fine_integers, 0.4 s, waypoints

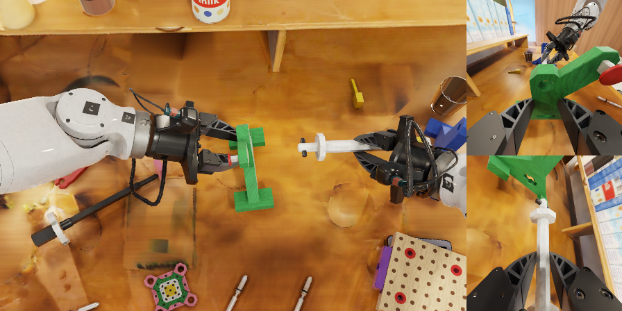R 418 -209 97, 61 50 -61, 71 0 70, 20. L 409 18 122, 3 -91 -41, -100 -6 5, 44. Camera 94 39 784, 42 -1 -91, -4 -100 0
41808,-20872,9699,16699,20842,12773,1987,40945,1793,12170,15763,-14386,9629,4350

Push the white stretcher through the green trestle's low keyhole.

41803,-20878,9694,16703,20852,12781,0,41983,3218,11722,16000,-15862,9121,0
